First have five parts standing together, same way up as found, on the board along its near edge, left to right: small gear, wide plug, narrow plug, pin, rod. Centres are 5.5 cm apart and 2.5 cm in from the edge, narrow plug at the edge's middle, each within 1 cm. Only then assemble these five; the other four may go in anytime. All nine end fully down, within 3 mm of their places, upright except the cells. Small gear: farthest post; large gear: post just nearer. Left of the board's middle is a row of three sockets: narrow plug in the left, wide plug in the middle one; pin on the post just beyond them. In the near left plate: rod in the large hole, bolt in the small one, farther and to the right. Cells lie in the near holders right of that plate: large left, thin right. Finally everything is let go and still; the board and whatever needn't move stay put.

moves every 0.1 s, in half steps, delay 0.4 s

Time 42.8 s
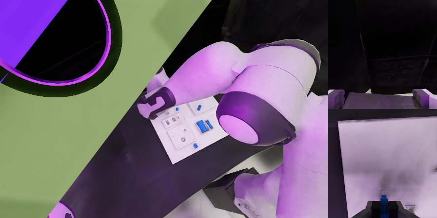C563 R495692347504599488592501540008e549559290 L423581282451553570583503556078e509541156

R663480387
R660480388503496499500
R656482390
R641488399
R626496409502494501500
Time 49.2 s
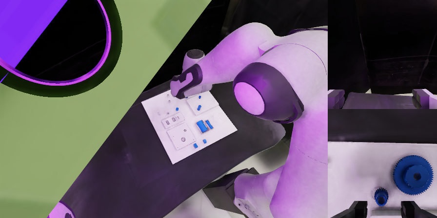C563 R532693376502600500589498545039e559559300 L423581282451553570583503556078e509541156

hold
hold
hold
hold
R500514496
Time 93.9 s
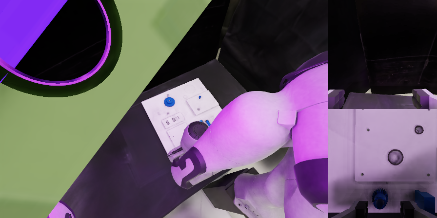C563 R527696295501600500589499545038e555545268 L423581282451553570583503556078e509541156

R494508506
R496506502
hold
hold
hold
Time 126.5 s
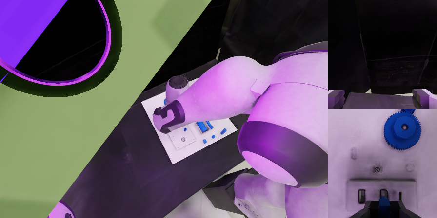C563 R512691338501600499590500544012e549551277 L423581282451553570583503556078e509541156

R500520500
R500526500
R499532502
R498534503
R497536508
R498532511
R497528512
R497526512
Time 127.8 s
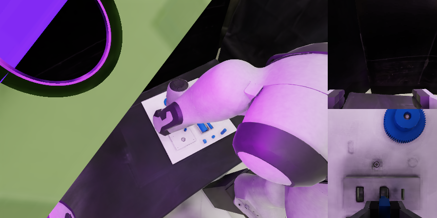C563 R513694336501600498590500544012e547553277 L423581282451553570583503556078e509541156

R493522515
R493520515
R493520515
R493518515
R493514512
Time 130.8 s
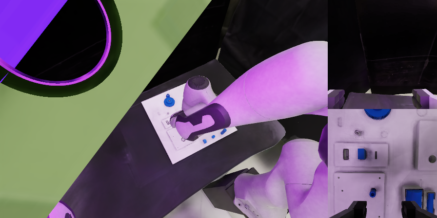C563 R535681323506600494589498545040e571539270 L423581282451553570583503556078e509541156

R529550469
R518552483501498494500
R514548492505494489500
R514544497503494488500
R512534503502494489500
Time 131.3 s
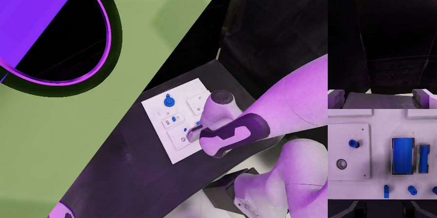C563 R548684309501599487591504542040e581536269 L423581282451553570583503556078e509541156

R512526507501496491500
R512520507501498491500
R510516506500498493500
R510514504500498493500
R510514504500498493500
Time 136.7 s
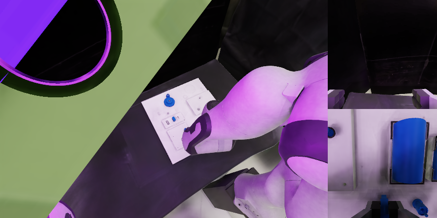C563 R550695312509599491589496546008e560544272 L423581282451553570583503556078e509541156

R344490577
R352510578497502493500
R362526574496502491500
R388540562497504489500
R408544553496504491500
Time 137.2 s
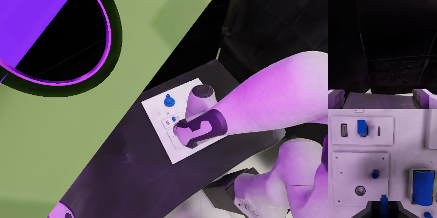C563 R528683321502599490589502546008e564541269 L423581282451553570583503556078e509541156

R437548536495506492500
R457548523494506494500
R475544513495506497500
R485538505494506499500
R490528501494504499500
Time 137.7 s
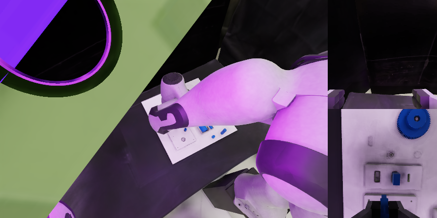C563 R507685332505599491588499547008e550549270 L423581282451553570583503556078e509541156

R491518499494504501500
R489512498
R489508498
R489508498
R492508497
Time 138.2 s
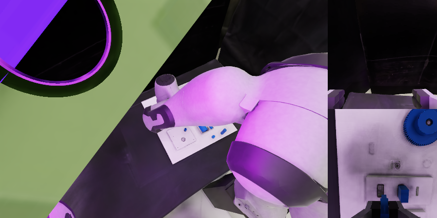C563 R506690334508599491589497546008e544553272 L423581282451553570583503556078e509541156

R494508499
R496506500
R497504501
hold
hold
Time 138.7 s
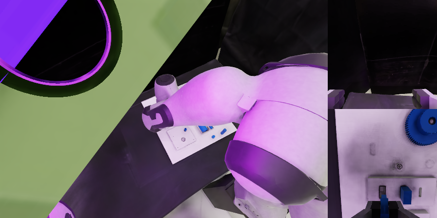C563 R505691334506599489590499544008e544554272 L423581282451553570583503556078e509541156

hold
hold
R502508497
R502518497
R502524497
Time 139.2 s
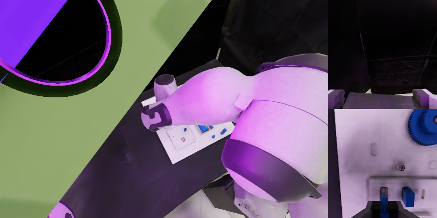C563 R504691334506599488590499544008e543555273 L423581282451553570583503556078e509541156

R503526499
R502522504
R500520507
R497514508
R497510508
R499508506
R499506506
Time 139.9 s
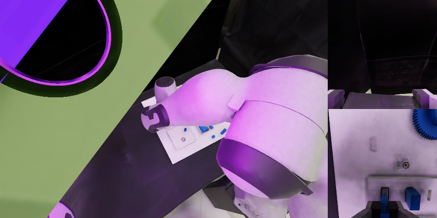C563 R505695333507599486590500544008e541557274 L423581282451553570583503556078e509541156

R499508506
R499508506
R499508506
R499508506
R500508504
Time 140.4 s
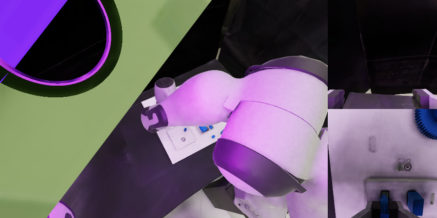C563 R504696333507599486590500544008e540557274 L423581282451553570583503556078e509541156

R501508506
R503508502
R504508500
R504508500
R504508500
R504508500
R504508500
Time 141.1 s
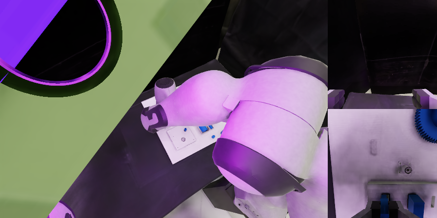C563 R504696334506599488590500544008e540557274 L423581282451553570583503556078e509541156

R504508500
R504508500
R504508500
R502494501
R499478502
R502468501
R504458500
R504458500
R504460498
R506464494
R505468492
R507474488
R508482486
R509490489
R507496493
R504502498
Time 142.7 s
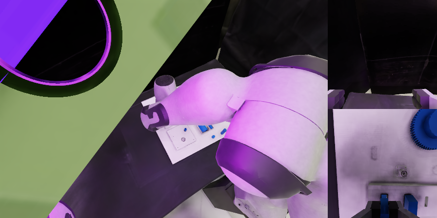C563 R503692335506599489589500545008e542556273 L423581282451553570583503556078e509541156

hold
R498504503
R498504503
R498504503
R498504503
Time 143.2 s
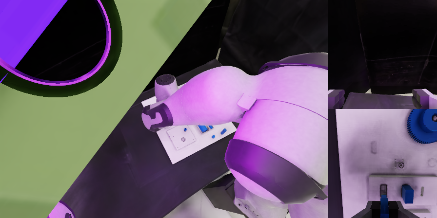C563 R505691333506599488590500544008e543554272 L423581282451553570583503556078e509541156

R498504503
R498504503
R498504503
R498504503
R498512503
R498522503
R498528503
R497532505
R494530506
R490528508
R490522508
R489518510
R489514510
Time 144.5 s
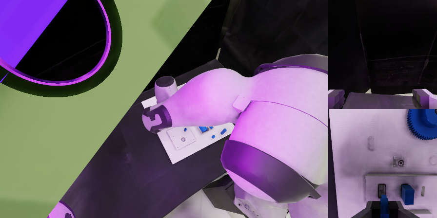C563 R506693333508599488589498545008e542555273 L423581282451553570583503556078e509541156

R490514508
R489514507
R489514507
R490514508
R490512508
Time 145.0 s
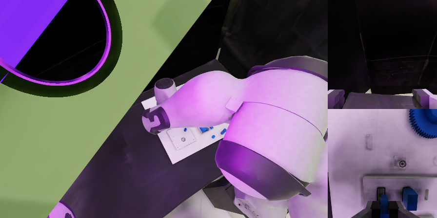C563 R506695333509599488590497544008e541557273 L423581282451553570583503556078e509541156

R490510508
R490510508
R490510508
R493510507
R495508504
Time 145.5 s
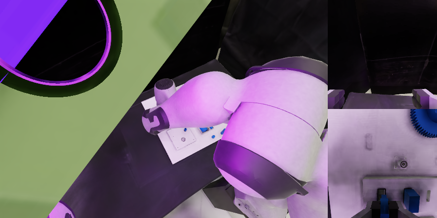C563 R506696333509599488590497544008e540557274 L423581282451553570583503556078e509541156

R498508503
R499508502
R500508500
R500506500
hold
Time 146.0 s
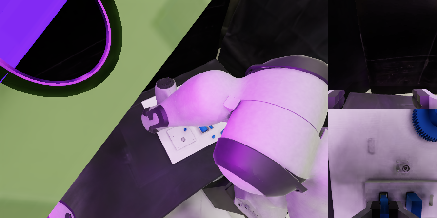C563 R505696334506599488590500544008e540558275 L423581282451553570583503556078e509541156

R500494500
R500492500
R501492498
R501492498
R501492498
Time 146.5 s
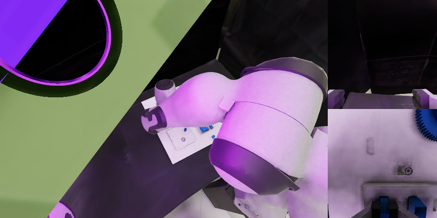C563 R505698334507599489590499544008e539559275 L423581282451553570583503556078e509541156

R501478498500500500514
R501466498500500500514
R509426496500500500511
R518392490
R568380474498498496500
R616384457493502496500
R663416439492504495517
R688448429490504496517
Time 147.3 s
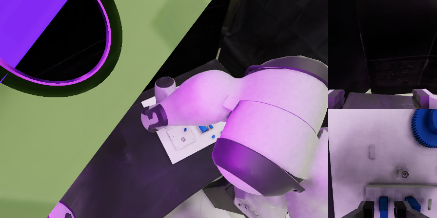C563 R504692336506599490589500545020e544555274 L423581282451553570583503556078e509541156

R696474420489504498509
R692488419491504499500
R683494419493502500500
R676496422493502503500
R659500427494504506500
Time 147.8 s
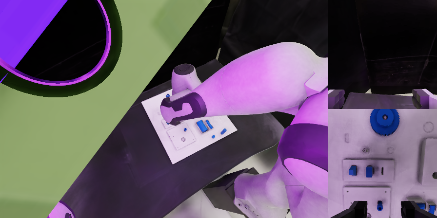C563 R530678334509599488589497546039e564542271 L423581282451553570583503556078e509541156

R644504432495504508500
R607516442496504510500
R577526449499504506500
R539536461
R518542471
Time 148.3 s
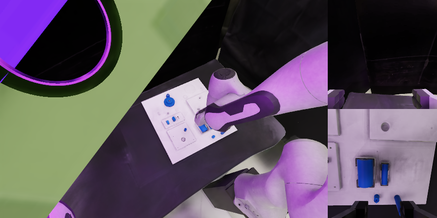C563 R565678326512598484589496546038e589536271 L423581282451553570583503556078e509541156

R507540478
R506540483499494494500
R507532485500494493500
R510526487501496491500
R510518487500496493500
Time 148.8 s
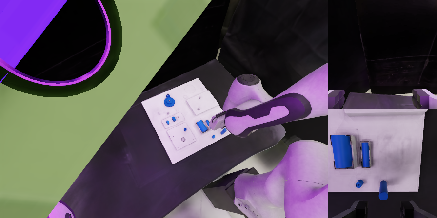C563 R574681321506598483591502542038e597536270 L423581282451553570583503556078e509541156

R508514486499496494500
R506510487
R506510487
R505510489
R504508490
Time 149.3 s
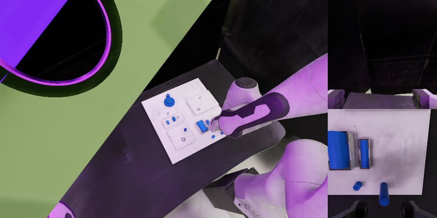C563 R574684321507598483590501544038e590536273 L423581282451553570583503556078e509541156

R503506492
R502502497
hold
hold
hold
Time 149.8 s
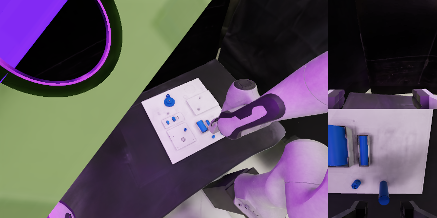C563 R574685320509598482589500545038e588536273 L423581282451553570583503556078e509541156

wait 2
R498512499
R499526497
R499540497
R506550499503496492500
R512548500500496488500
R513540506499496490500
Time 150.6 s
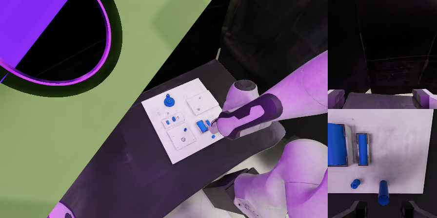C563 R574686320506598482590503543038e584537274 L423581282451553570583503556078e509541156

R507526511497498493500
R500514514
R496508514
R494504513
R493504512
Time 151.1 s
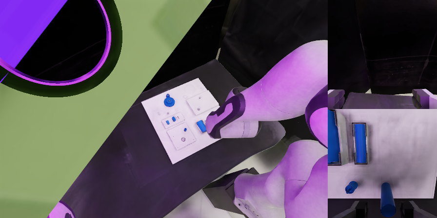C563 R575693318509598483590499545038e571541277 L423581282451553570583503556078e509541156

R493504512
R495504508
R497504505
hold
hold
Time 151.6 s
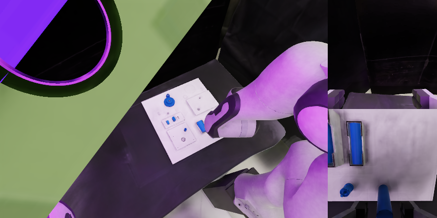C563 R575693319510598484589499545038e569542278 L423581282451553570583503556078e509541156

hold
hold
hold
hold
R500498500502500501471
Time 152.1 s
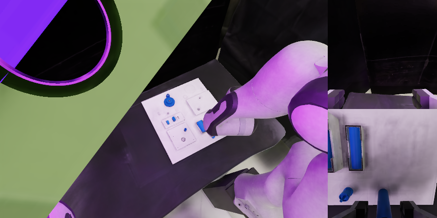C563 R575694320510598483589499545038e568542279 L423581282451553570583503556078e509541156

R500498500502500501471
R500498500502500501485
R500498500502500501494
R500498500502500501494
R500498500502500501494
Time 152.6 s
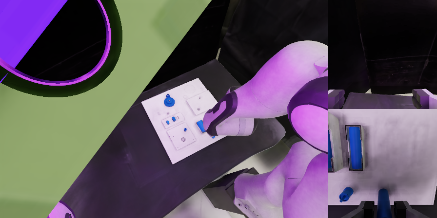C563 R575694319510598482589499545015e568542279 L423581282451553570583503556078e509541156

hold
hold
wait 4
R499480497
R499462497
R473432490
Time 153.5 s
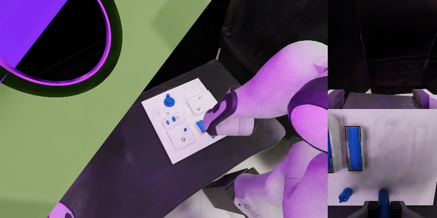C563 R575694320510598483589499545015e569542279 L423581282451553570583503556078e509541156

R441412477
R383420457495506504490e690464456
R336430445494506506490e633476468
R307450443497506505490e541490476
R303470450
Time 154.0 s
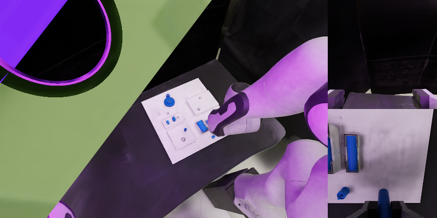C563 R575688323512598485588496547015e576539275 L423581282451553570583503556078e509541156

R322494460498504492490
R342510470500502486490
R379528486502500482490
R409538498504498482490
R450548509503498483490
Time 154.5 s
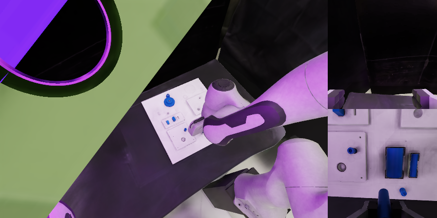C563 R542678313502598482589506545015e587536269 L423581282451553570583503556078e509541156

R477552514502498485490
R493546515501498487490
R500540514500498488490
R502528515501498491490
R500518514500500493490
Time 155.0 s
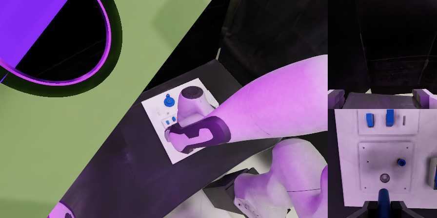C563 R524682309505598483590503544015e568539264 L423581282451553570583503556078e509541156

R499512513
R498508511
R497508508
R497508508
R499508506
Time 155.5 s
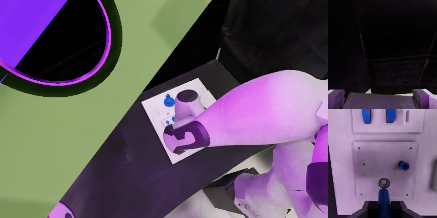C563 R524686310508598483590500544015e560542263 L423581282451553570583503556078e509541156

R500508504
R499504502
hold
hold
hold
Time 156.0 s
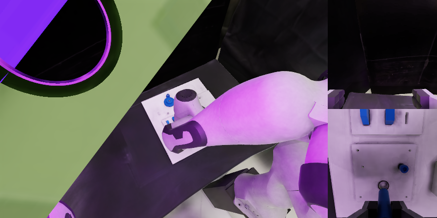C563 R524687311510598483590499544015e558543263 L423581282451553570583503556078e509541156

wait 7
R499508497
R500518496
R500524496
R504530500
R507530507
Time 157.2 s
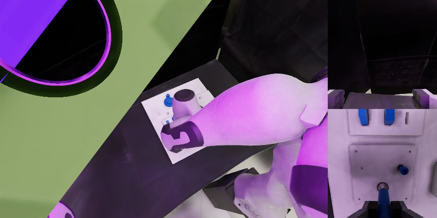C563 R524687311511598483590498544015e556544263 L423581282451553570583503556078e509541156

R506530513
R504524517
R502520515506498499490
R500518514506498499490
R500518514
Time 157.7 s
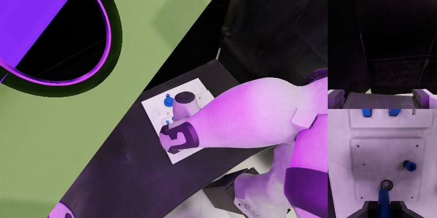C563 R524690309509598480590500544015e555544263 L423581282451553570583503556078e509541156

R500516514
R502516515
R502514515
R502512515
R500510514
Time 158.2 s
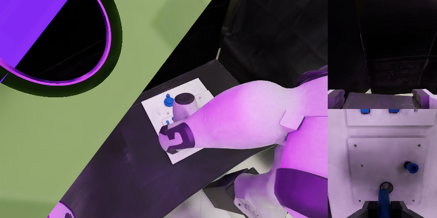C563 R524691309510598481590500544015e553546263 L423581282451553570583503556078e509541156

R501510513
R501510510
R502508508
R502508508
R503508507
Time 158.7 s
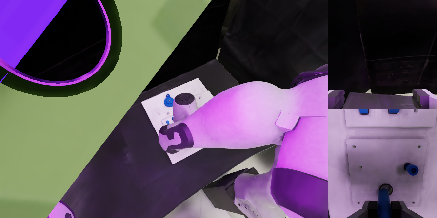C563 R524692310510598481590500544015e552546263 L423581282451553570583503556078e509541156

R503508507
R503508507
R503508507
R503508507
R503508507
R504508505
R504508505
R501494503
R497478501
R501468503
R505460503
R504462498
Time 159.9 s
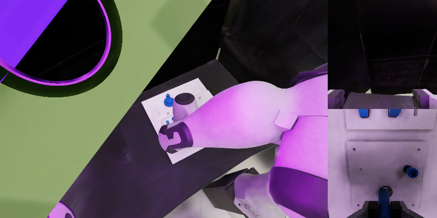C563 R523692310509598482590500544015e552546263 L423581282451553570583503556078e509541156

R502468489
R502476482
R504480479
R507482478
R507482478
